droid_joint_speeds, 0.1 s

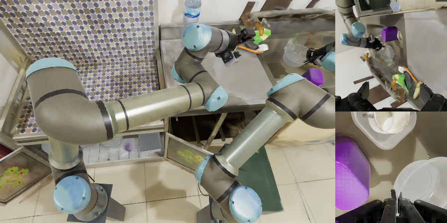R joints 43 -37 43 -116 -68 -3, 790 -806 211, 48 3 -87, 55 77 33, 3. L joints 31 -71 83 -165 -85 -68, 552 -298 480, 53 -70 -48, 6 60 -80, 88. Camera -102 -22 984, 54 1 -84, 5 -100 2

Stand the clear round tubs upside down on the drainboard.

[-0.05, -0.08, 0.02, -0.03, 0.04, -0.04, 1.00, 0.00, 0.00, 0.00, 0.00, 0.00, 0.00, 0.00]
